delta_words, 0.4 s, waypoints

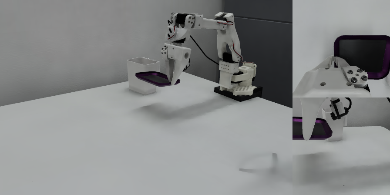R 58 237 759, -19 97 -14, -68 -3 73, 2. Camera 340, 0 35 94, 100 0 0

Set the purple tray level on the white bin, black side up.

R left 20 up 40 away 70 tipaway 2 ccw 1 tipleft 5 close 2
